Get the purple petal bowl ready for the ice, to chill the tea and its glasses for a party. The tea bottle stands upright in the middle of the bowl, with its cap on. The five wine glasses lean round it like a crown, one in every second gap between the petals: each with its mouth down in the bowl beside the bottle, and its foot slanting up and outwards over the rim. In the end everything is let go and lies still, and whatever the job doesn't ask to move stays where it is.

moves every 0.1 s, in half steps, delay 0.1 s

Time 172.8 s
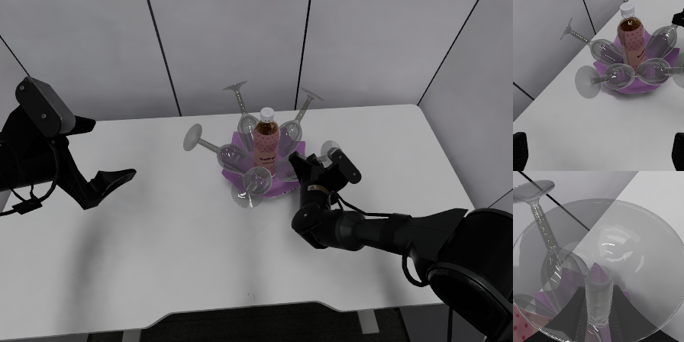C555 R536646355515538591568563463013 L448596322546560565566526429099

R504502498500500500538
R504502498500500500538
R502504498500500500528
R502504498500500500508
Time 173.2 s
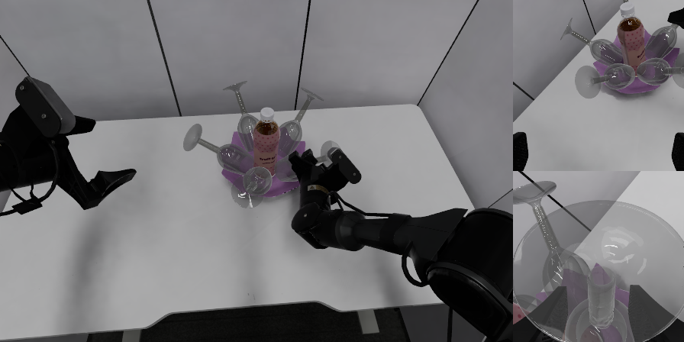C555 R536646356515538592568564463046 L448596322546560565566526429099

R502504498
R502504498
hold
R492498477
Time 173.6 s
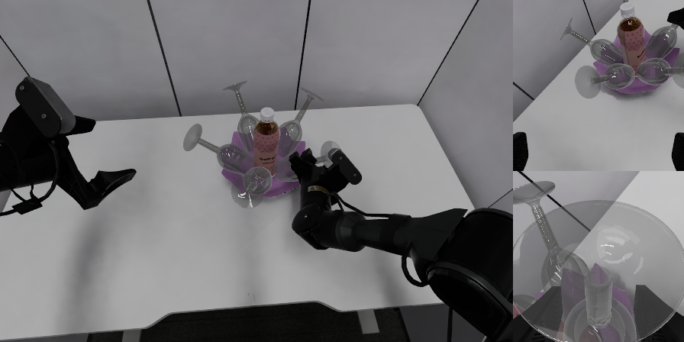C555 R536646355515538592568564463050 L448596322546560565566526429099

R483494457
R477482428500500502500
R478470412500500506500
R502452420499502510510
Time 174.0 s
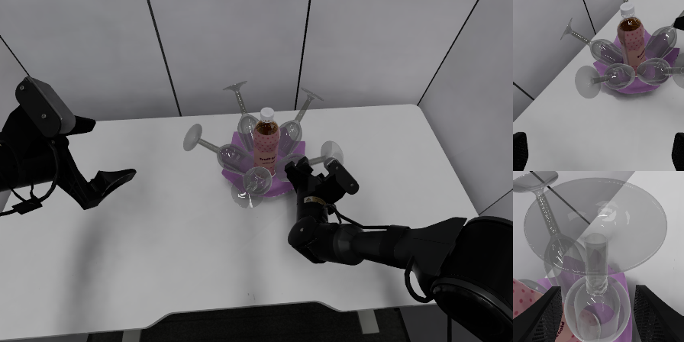C555 R533645348513538592569563464050 L448596322546560565566526429099

R525442434501500510511
R557424468507506511525
R579412496513510509520
R586402528519512509529
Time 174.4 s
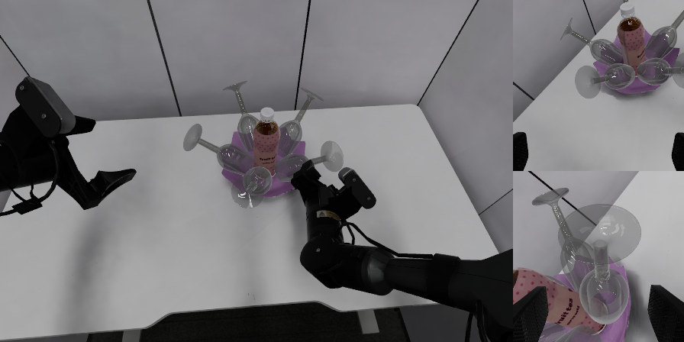C555 R537635338511536593564568466074 L448596322546560565566526429099

R586398551525512508521
R568410555524508506510
R550420550522502506500
R524446532514500507500
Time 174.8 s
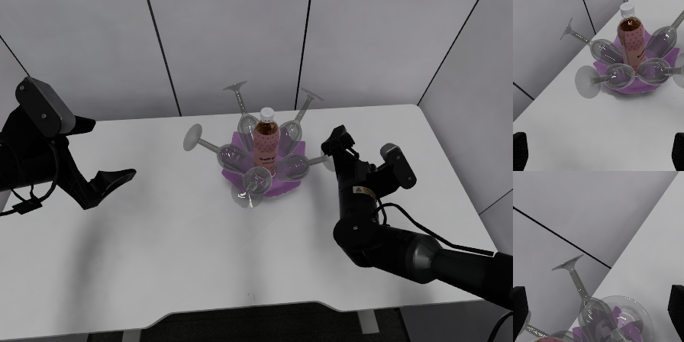C555 R551621345518525595559574469099 L448596322546560565566526429099

R507470517508498507500
R495484508504496504500
R496490504
R496490504
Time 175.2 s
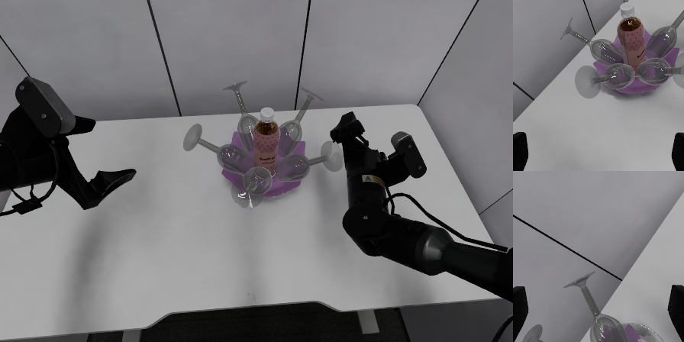C555 R553617348518521596558576473099 L448596322546560565566526429099

R498490502
R498492502
R498494502
R498496502
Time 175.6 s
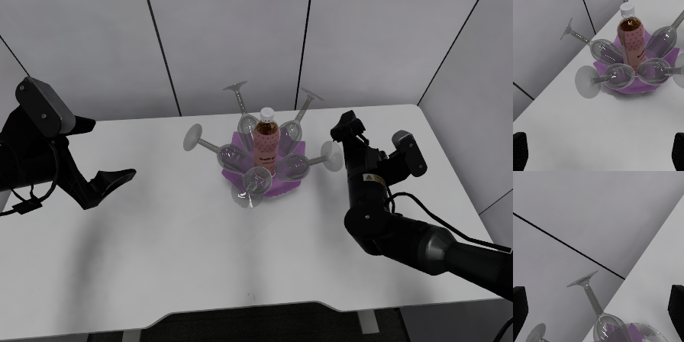C555 R553616348517521596558577473099 L448596322546560565566526429099

hold
hold
hold
hold
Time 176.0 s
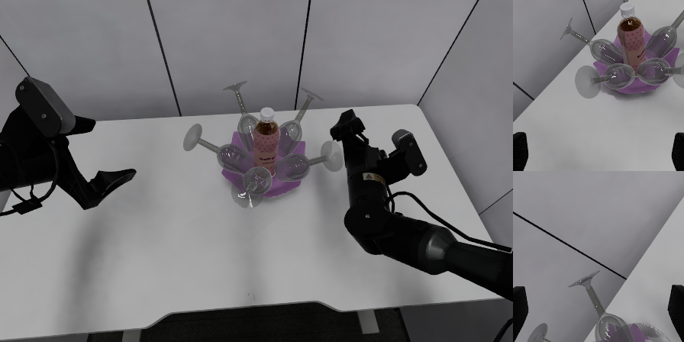C555 R553615349516521597558577474099 L448596322546560565566526429099

hold
hold
hold
hold
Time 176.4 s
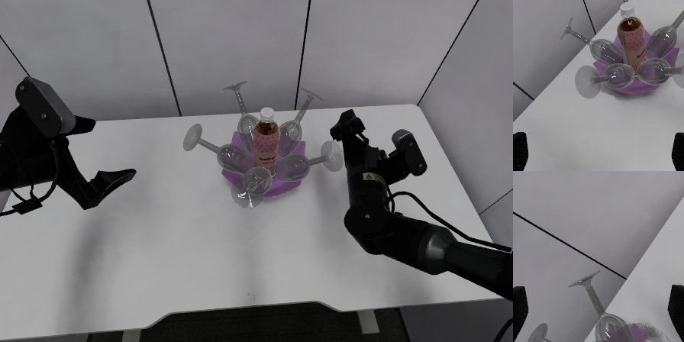C555 R553615349516521597558577474099 L448596322546560565566526429099

hold
hold
hold
hold
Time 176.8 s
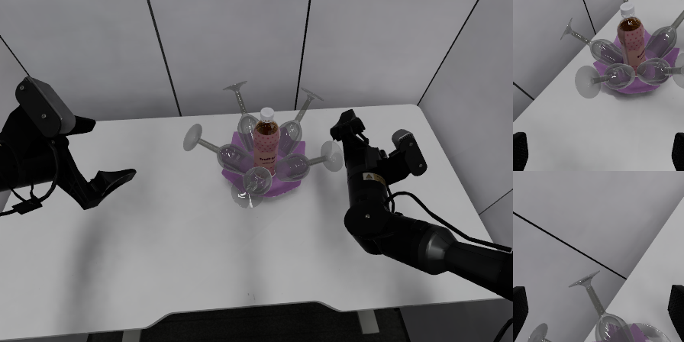C555 R553615349516521597558577474099 L448596322546560565566526429099

done
